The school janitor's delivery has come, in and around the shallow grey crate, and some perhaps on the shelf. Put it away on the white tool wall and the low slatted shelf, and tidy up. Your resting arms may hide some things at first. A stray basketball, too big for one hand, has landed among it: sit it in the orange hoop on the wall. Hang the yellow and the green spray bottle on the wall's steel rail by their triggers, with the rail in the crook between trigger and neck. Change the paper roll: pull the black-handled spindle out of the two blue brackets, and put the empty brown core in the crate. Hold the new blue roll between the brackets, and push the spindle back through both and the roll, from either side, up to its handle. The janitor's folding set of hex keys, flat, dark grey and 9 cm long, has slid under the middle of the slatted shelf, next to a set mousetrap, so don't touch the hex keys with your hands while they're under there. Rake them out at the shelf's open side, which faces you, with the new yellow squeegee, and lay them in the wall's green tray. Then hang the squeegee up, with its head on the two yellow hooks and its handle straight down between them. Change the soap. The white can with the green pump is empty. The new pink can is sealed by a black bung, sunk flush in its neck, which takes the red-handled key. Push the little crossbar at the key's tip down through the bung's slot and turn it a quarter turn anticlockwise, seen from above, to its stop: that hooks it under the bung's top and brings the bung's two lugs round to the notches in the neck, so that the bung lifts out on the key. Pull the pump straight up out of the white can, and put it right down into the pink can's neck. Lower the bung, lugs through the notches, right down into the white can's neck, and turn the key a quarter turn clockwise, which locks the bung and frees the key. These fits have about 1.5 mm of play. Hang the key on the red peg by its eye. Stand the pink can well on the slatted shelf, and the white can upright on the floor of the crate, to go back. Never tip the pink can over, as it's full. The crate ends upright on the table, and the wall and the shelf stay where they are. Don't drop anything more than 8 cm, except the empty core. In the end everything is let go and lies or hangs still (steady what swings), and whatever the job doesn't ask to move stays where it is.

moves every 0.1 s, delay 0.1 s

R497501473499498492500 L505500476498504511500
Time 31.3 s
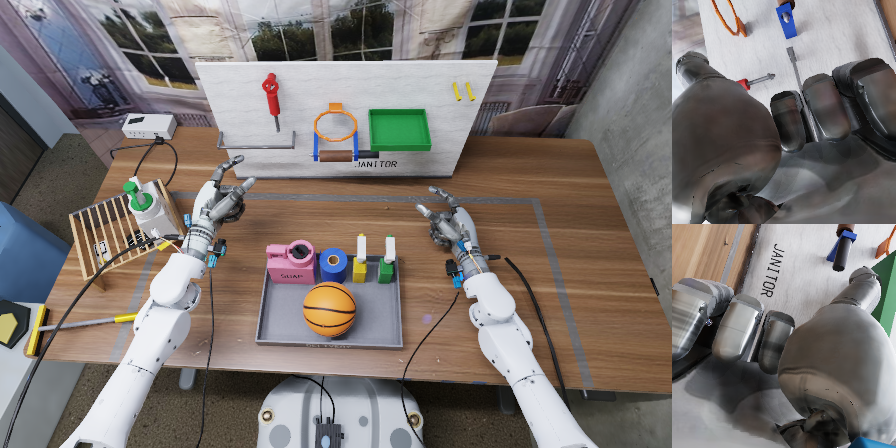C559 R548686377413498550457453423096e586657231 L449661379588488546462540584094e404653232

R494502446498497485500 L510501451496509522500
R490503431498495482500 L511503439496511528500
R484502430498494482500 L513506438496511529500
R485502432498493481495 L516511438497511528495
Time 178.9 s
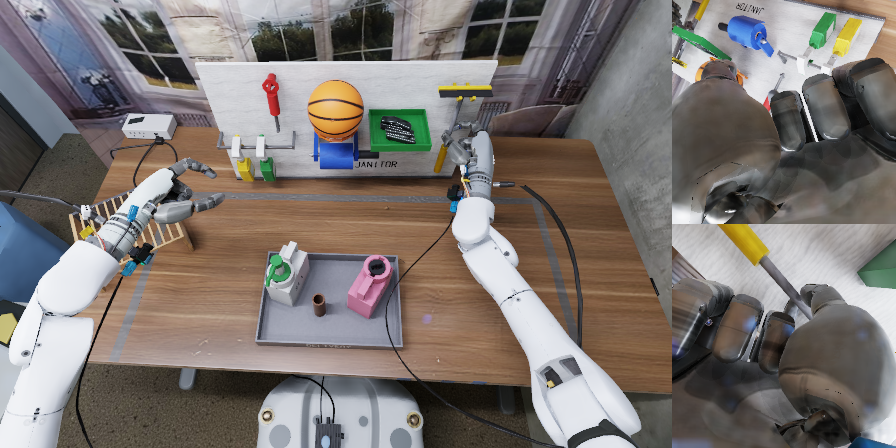C559 R563661413448529580416497446006e581643262 L439642356574557535458500591045e395649216

hold
hold
hold
R500500500500500500519 L509497524500490499500
R500500500500500500519 L519494548501479498500
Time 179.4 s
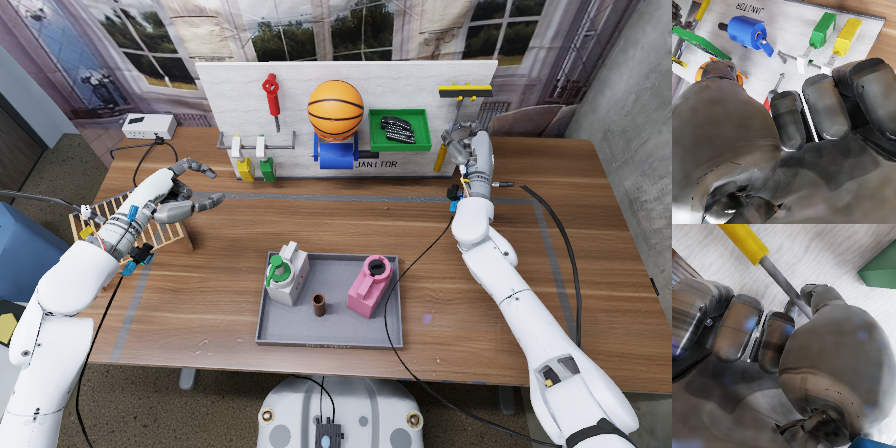C559 R563661414448529580416497446008e581643261 L438643360571558540451500587045e399651221

R506496490500500500516 L533488556503477497500
R513491480500500500508 L538486556504479496500
R518488476501500500508 L537485555503480496496
R515486476501499501506 L536487555503479497500
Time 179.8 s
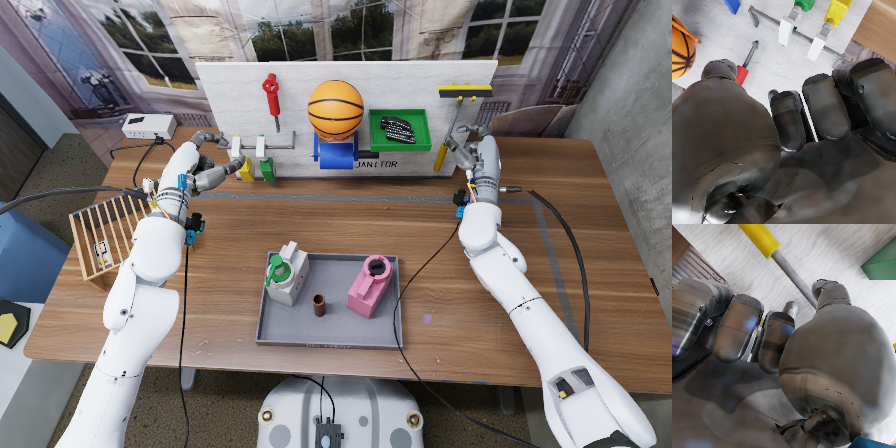C559 R568660407448530580415497447028e586644257 L447641382554554564424499565045e415655239

R507490485 L536486558503478497500
R501494495 L539487560502478496500
R498496500 L529490537501488497500
R500497500 L519493514
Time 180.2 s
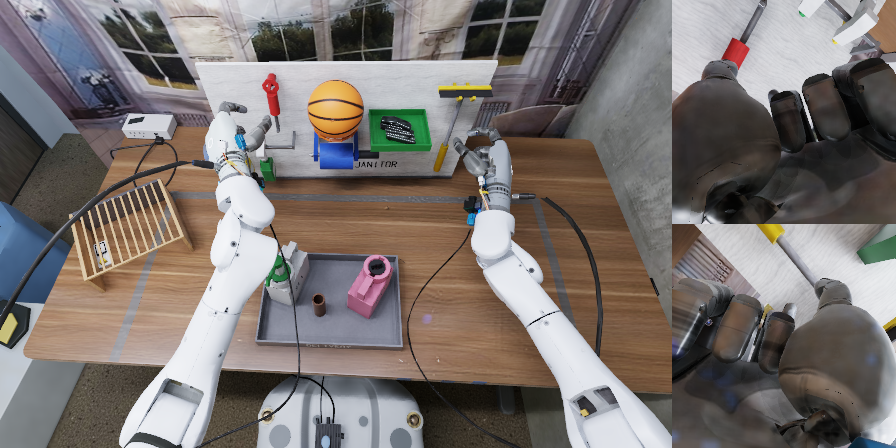C559 R569658404448530580416497446030e591644252 L458637402536550579409500541044e437652258

R500497500 L501498503
R500497500
R500497500
R500498500 L500498500
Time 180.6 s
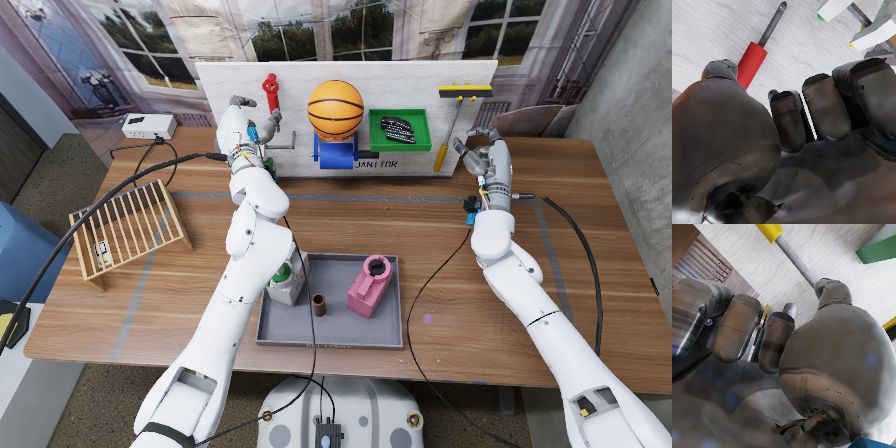C559 R569658404448529580416497446030e591644252 L459637402535551579409500541044e441651260

hold
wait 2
L504506510
L508512519
L510516522
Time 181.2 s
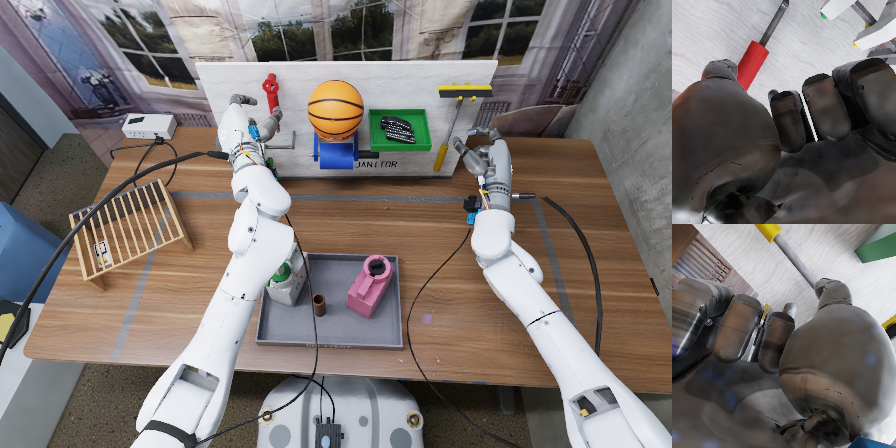C559 R569658404447529580416497446030e591644252 L460638406535550579409500541044e443649262

L509515521
L505508512
L503503504
L501500501500500500460
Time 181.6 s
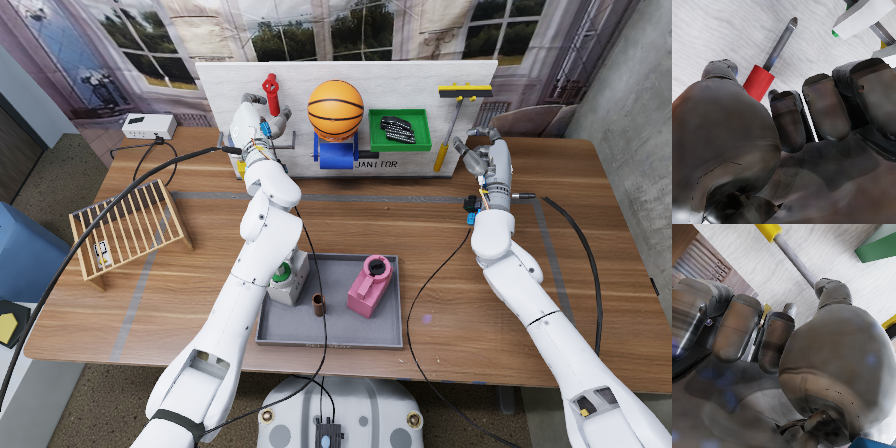C559 R569657404447529580416497446030e591644252 L462642411535550579409500541044e446647265

L500500500500500500460
L500500500500500500483
L500500500500500500483
L500500500500500500483
L500497497
L500493495
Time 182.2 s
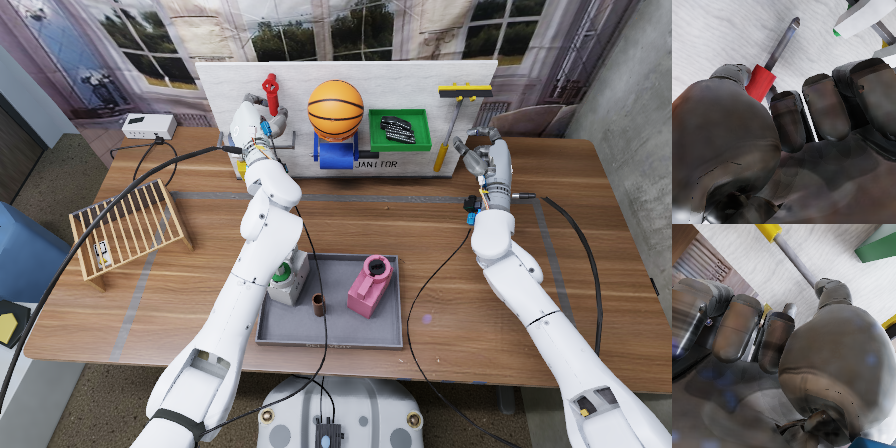C559 R569657404447529580416497446030e591644252 L462642411535550579409501540020e446647265

L501494490
L501497486
L501501478
L501502471
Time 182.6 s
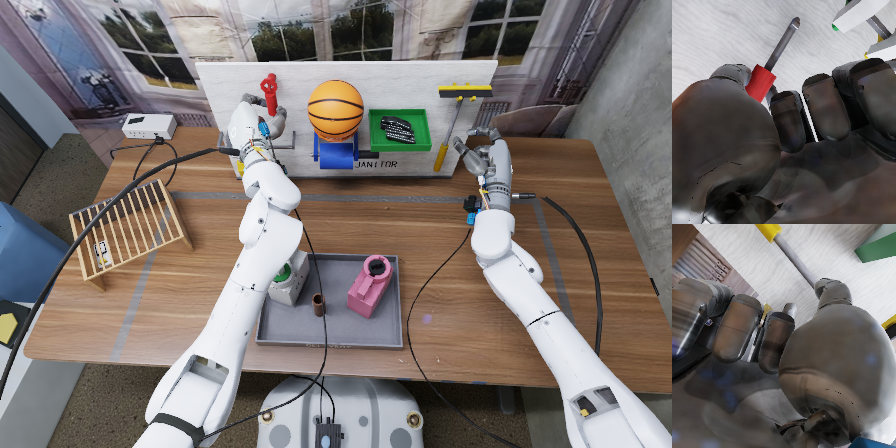C559 R569657404447529580416497446030e591644252 L462639405535550579408501540020e445649262

L502503480
L502504493
L501502499
hold
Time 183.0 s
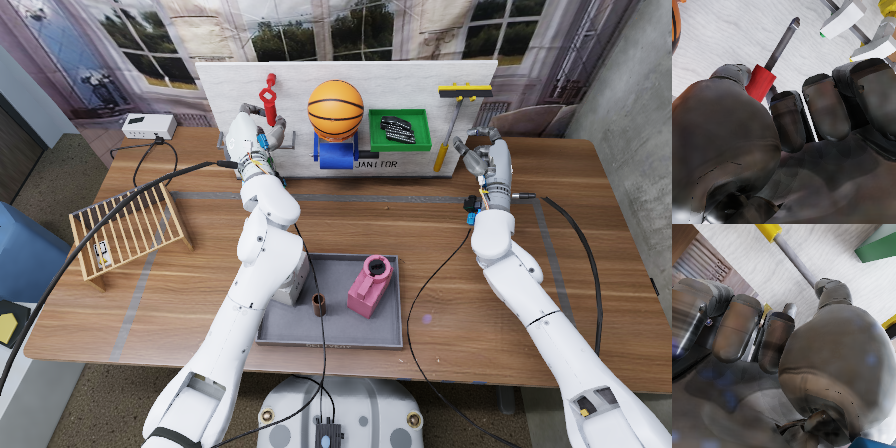C559 R569657404447529580416497446030e592645249 L462640401535550579409501540020e441653256

hold
R494508476501498500500 L516506481500511500490
R489516452501497500500 L533511462500522500490
R484526439500495500508 L537516452500526501490
R481524438500495500508 L536516451501526501490
R483522439500495500507 L536515451501526501490
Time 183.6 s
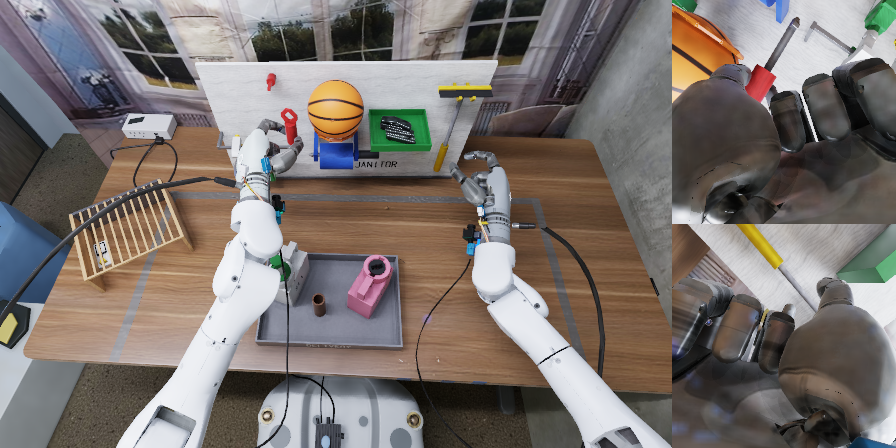C559 R565664382444528578418498442036e599647235 L478643384561549562428501570020e429658246

R482522440500495500505 L534516452500525501490
R483522440500495500506 L534515453500525500490
R483523439500495501500 L534514454500526500490
R484523439500495500505 L533515454501526500490
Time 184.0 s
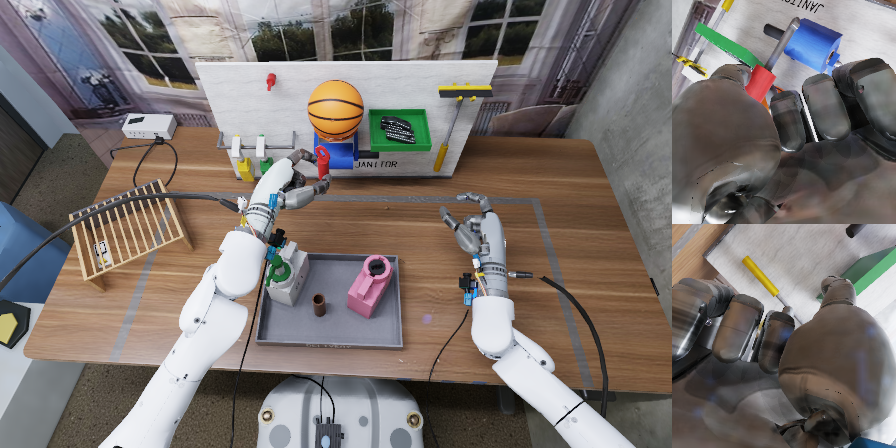C559 R558672359439527574423499437043e604647219 L495648364580548535460501592020e417659235

R484523439500495500500e503500458 L533515456501525501490
R484523439500495500500e499501457 L534517456500525501490
R487524439499496501500 L537516456500526500490
R488524440500497501500 L533514462500523500490e491492512
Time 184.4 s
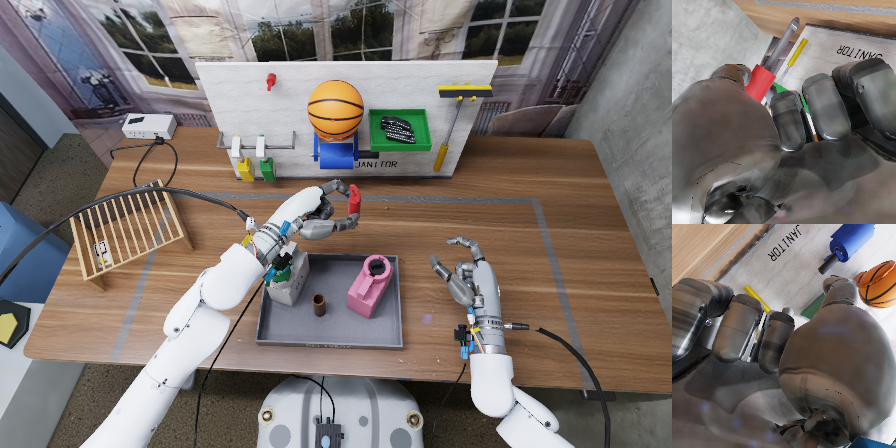C559 R552680334434526570427500432046e605646203 L510653344588548503497500600020e410656233

R486523440500496500500 L528511468501519500490e495493514
R491518463499497500500e491503471 L519510478501513501490
R498510487e488507478 L513510486500509501490
R504501500 L507516494500504500490
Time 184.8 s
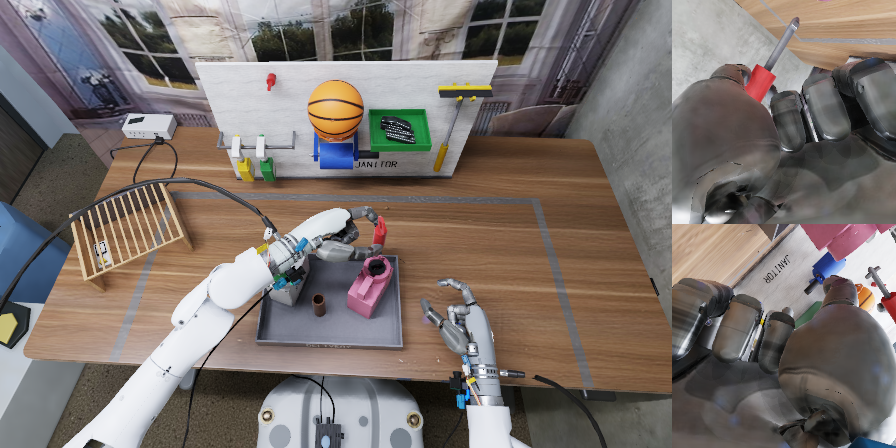C559 R547686319431526567430500428046e604645194 L518657335587548486516499599020e409655236

R504500502 L503522498
L502517499
Re495503494 L501507499
Re495503494
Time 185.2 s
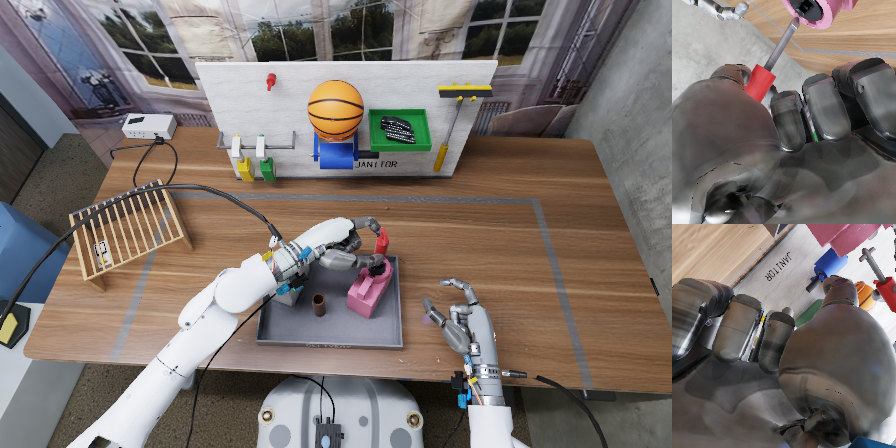C559 R548686319431526568430500429046e603646192 L519664333586548484519499598020e410655237

hold
hold
hold
hold
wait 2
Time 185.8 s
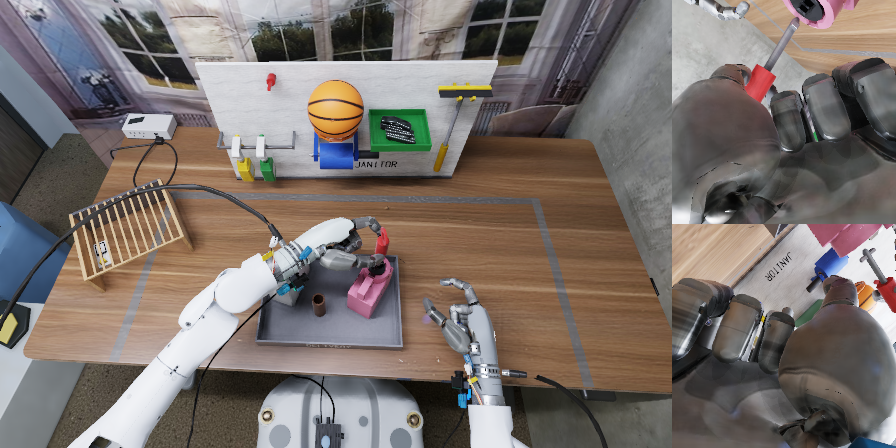C559 R548686319431526568430500429046e602646191 L519663333586548484519499598020e410655237

hold
L500503501
L499506501499499500490
L498508501
L499507500
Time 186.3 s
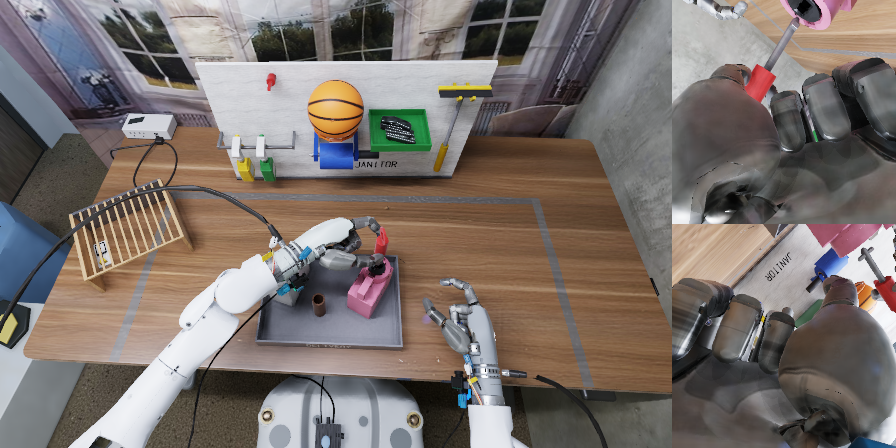C559 R548686319431526568430500429046e602647191 L519664334587547485518499598020e410655237

L500507499
L501508499
L501507499
L500507499
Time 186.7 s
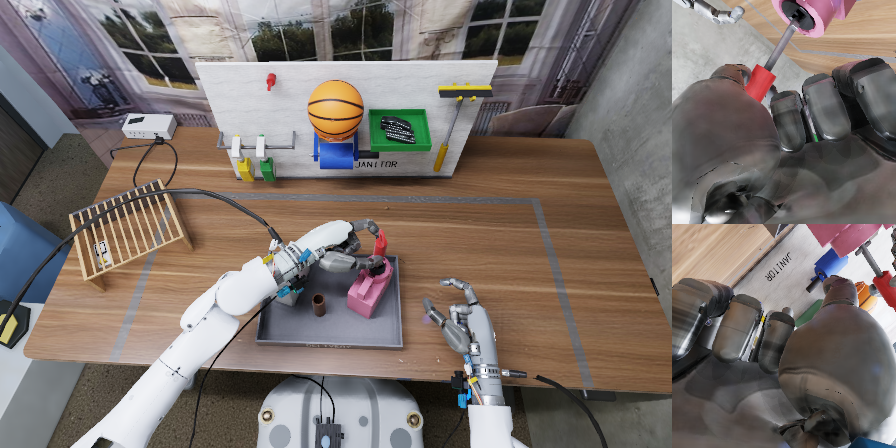C559 R548686319431526568430500429046e602647191 L519667334587547485518500598020e411655236

L500508499
L500508500
L501508499
L501507499
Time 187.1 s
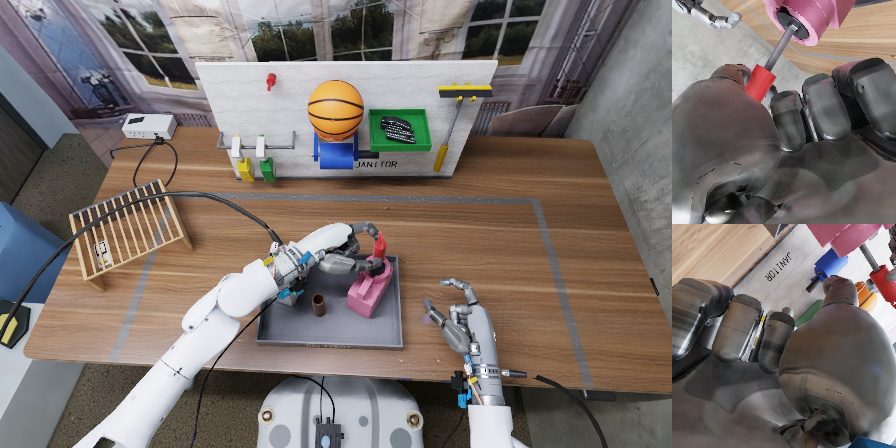C559 R548686319431526568430500429046e602647191 L518669334587547485518500598020e411656236

L501506499
L500507500
L500511500
L500500500500500500490
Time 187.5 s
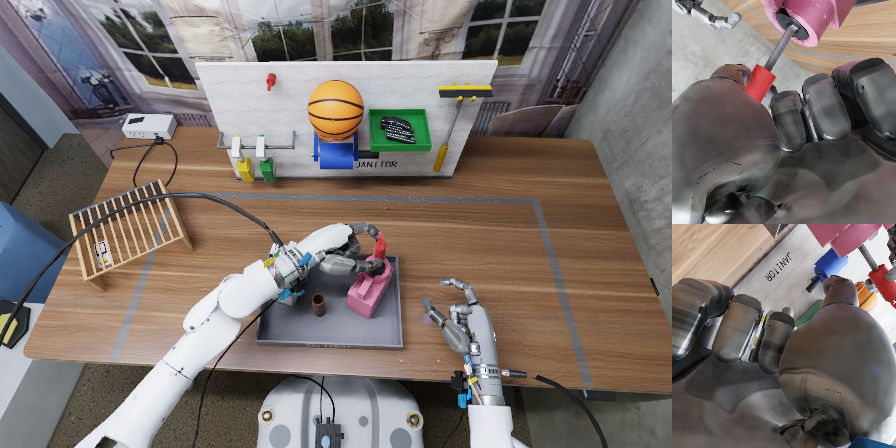C559 R548686319431526568430500429046e602647191 L519669334587547485518497598020e412656236

L500500500
hold
hold
hold
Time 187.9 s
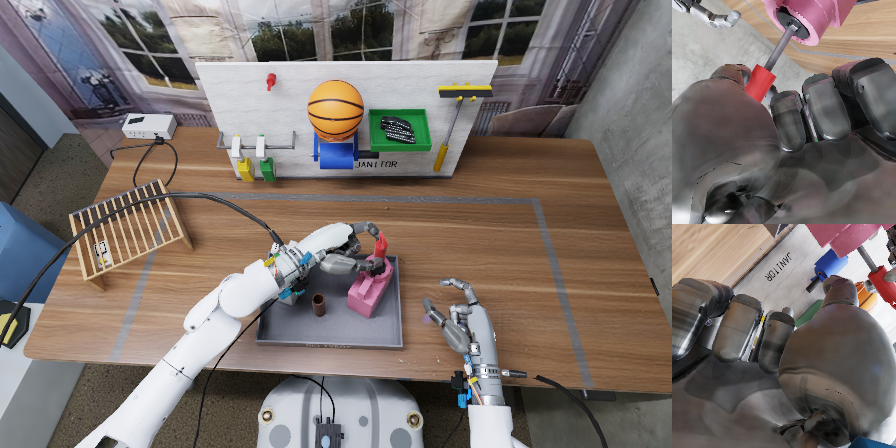C559 R548686319431526568430500429046e602647191 L519669334587547485518498598020e412656237

L500496499
L499490499
L499491500
L499497501
hold
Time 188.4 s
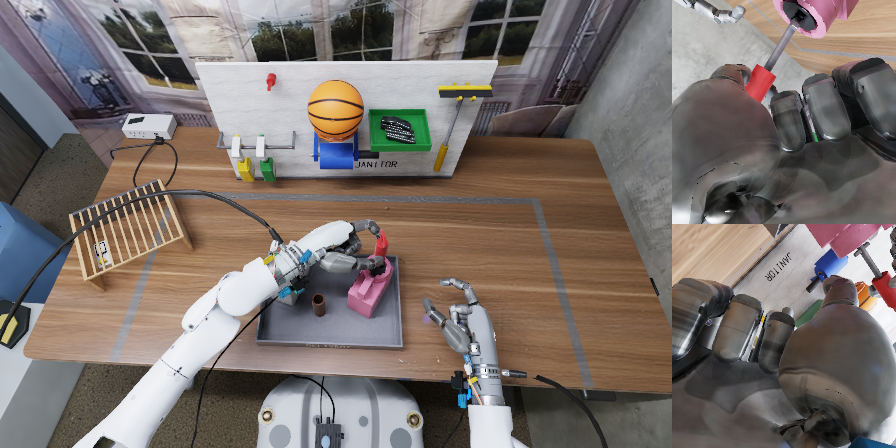C559 R548686319431526568430500429046e602647191 L519666334587547485518498598020e411656236

hold
L499501501500499501490
L499503501499498502490
L499504500
L499506500
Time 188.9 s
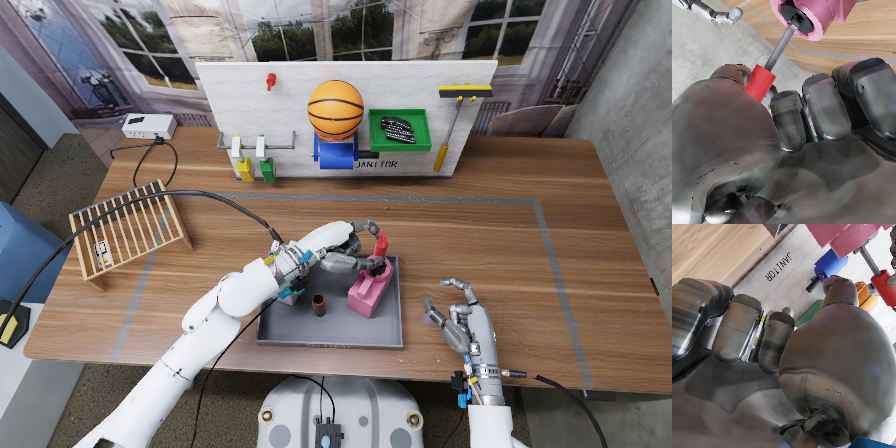C559 R548686319431526568430500429046e602647191 L519667334587548486517500599020e411656236

L499506500
L500508500
L501508500
L501507500
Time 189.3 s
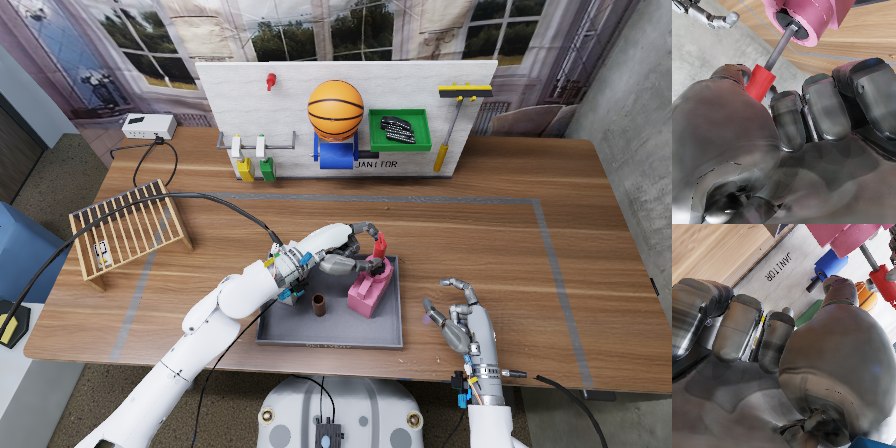C559 R548686319431526568430500429046e602647191 L518670334586548486516500599020e411656236

L501506500
L501508500
L501510500
L500500500500500500490
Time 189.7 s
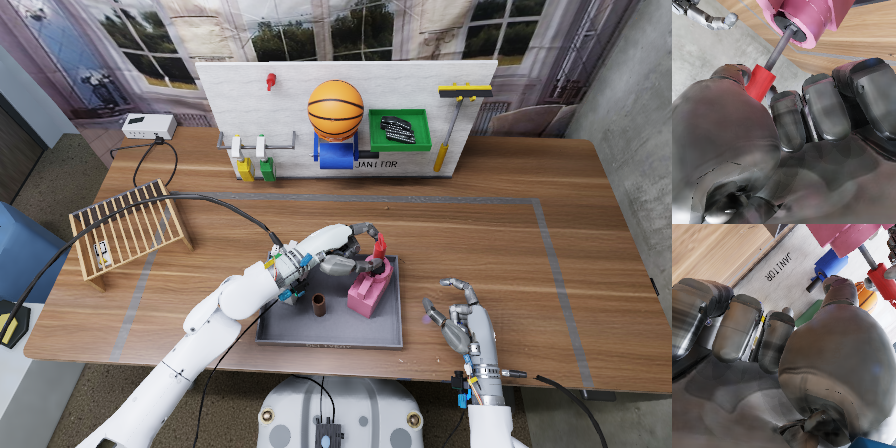C559 R548686319431526568430500429046e602647191 L519669334587547487517497599020e411656236

L500500500
hold
hold
hold
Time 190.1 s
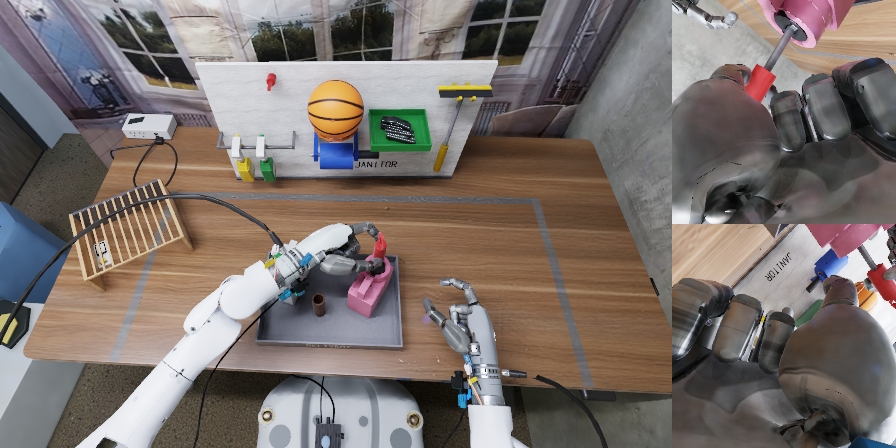C559 R548686319431526568430500429046e602647191 L519669334587547486516498599020e412656236

L500496500
L500490500
L500490500
L499495500
hold
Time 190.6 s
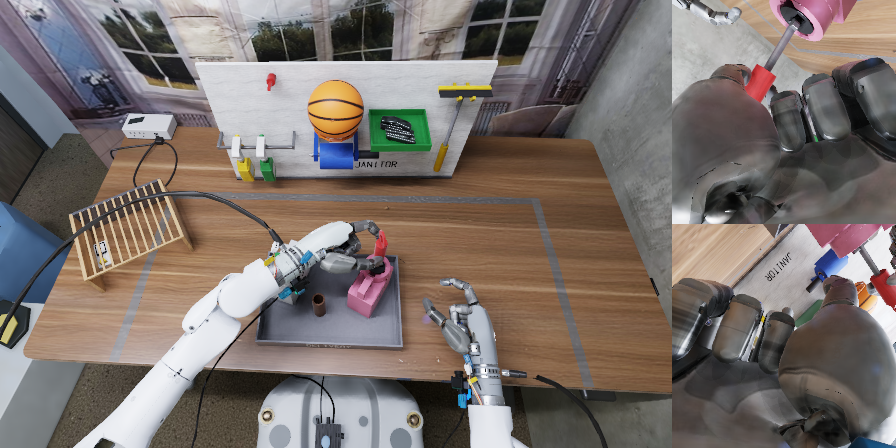C559 R548686319431526568430500429046e602647191 L519667334587548486517498599020e411656235

hold
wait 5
L500497501499488500490
L501494502498476500490
L503499494498485499490
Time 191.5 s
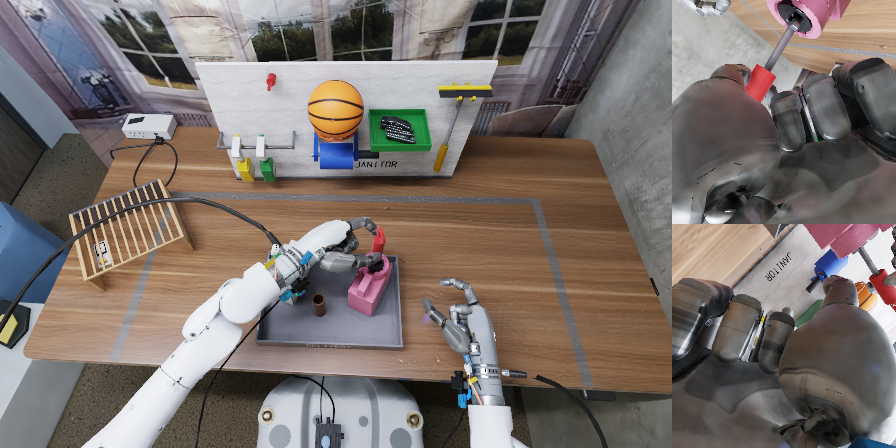C559 R548686319431526568430500429046e602647191 L518667336587549497504499600020e411657233

L505503491499497498490
L501505499
L501507500
L502509499
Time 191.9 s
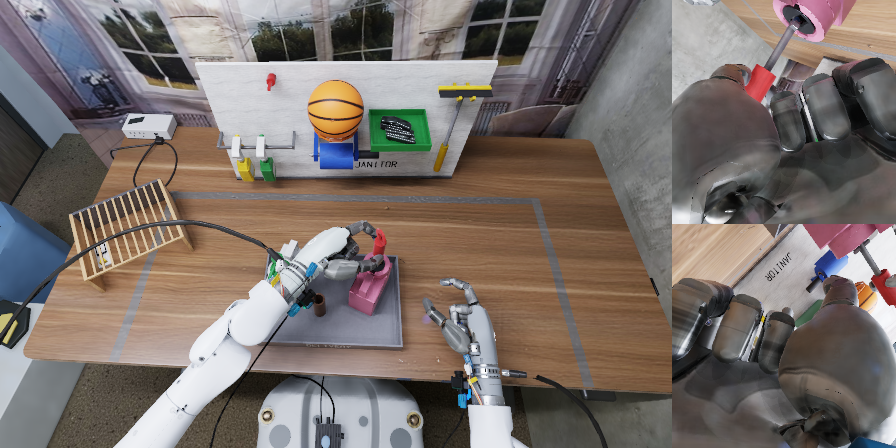C559 R548686319431526568430500429046e602647191 L518667335588548504496499600020e412659226

L503507498
L503507498
L502508498
L502508499
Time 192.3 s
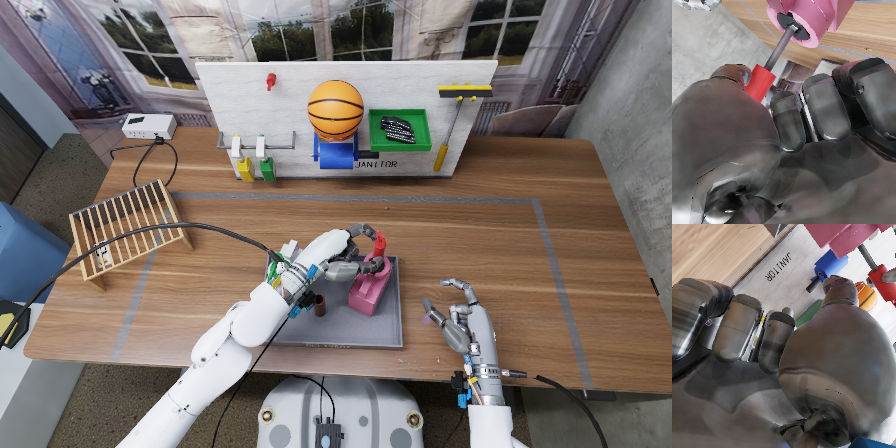C559 R548686319431526568430500429046e602647191 L518669335588548504496500600020e412659226

L502507499
L502507499
L502506499
L502503499
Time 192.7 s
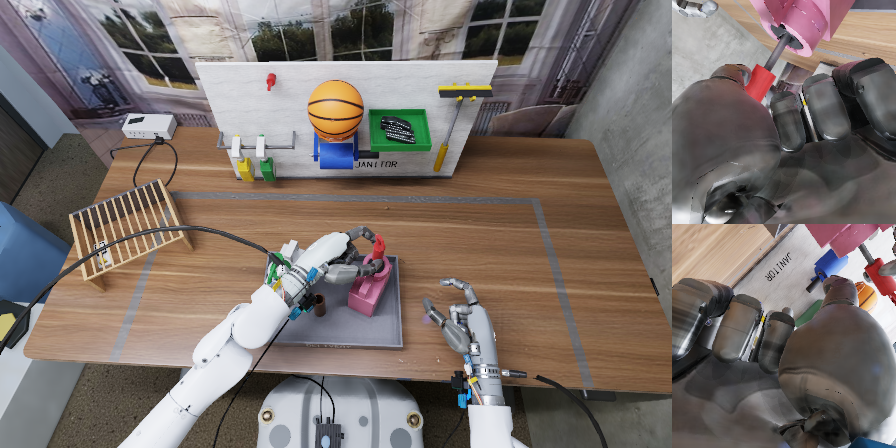C559 R548686319431526568430500429046e602647191 L518671335588547504496499600020e413659226

L502503499
L502503499
L502503499
L502503499
L501503499
L501503499
L501503499
L501500500499487500490
L501498500499473500490
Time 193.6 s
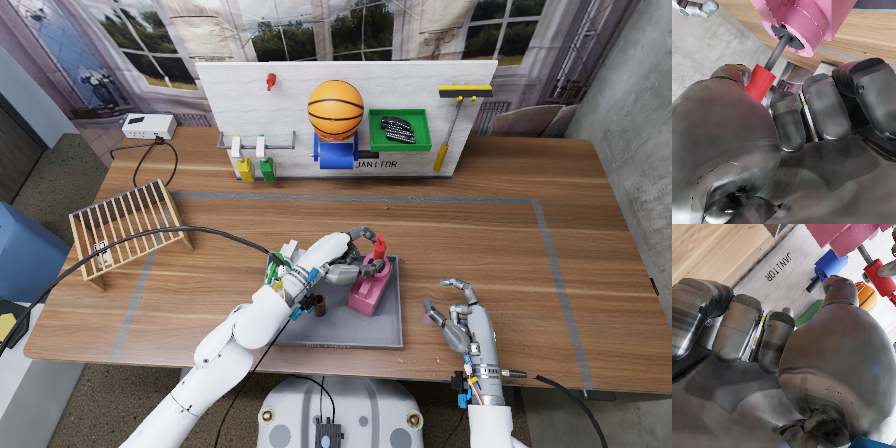C559 R548686319431526568430500429046e602647191 L518671336588548508492499600020e415660224

L504498493499469498490
L506497492498469497490
L507498493498469497490
L508498494499470497490
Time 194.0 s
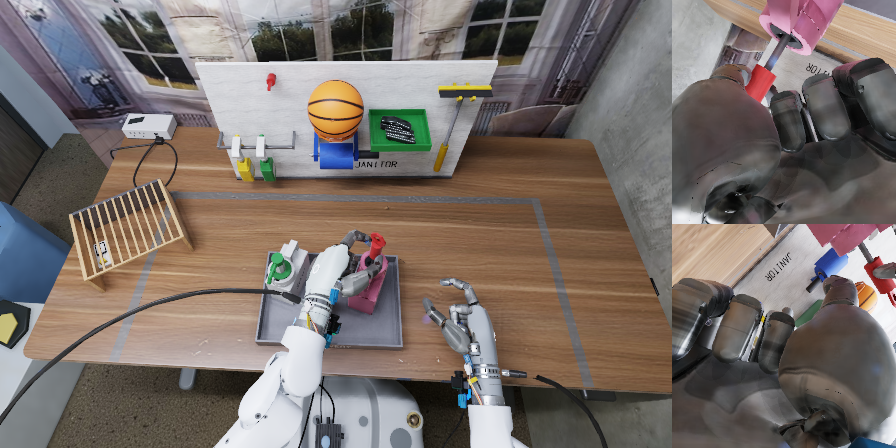C559 R548686319431526568430500429046e602647191 L517671337575548545449498586020e429665210

L509498495499483497490
L508498497499496498490
hold
hold
